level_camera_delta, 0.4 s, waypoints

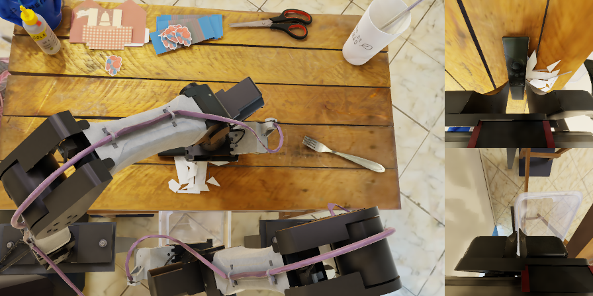R 6 906 -26, -30 94 14, -2 -15 99, 2. L 5 826 194, 12 99 1, 1 0 -100, 37. Camera 846, 7 97 23, 100 -7 0

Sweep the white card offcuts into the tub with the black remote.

R500500500500500500498 L496456532499501497463
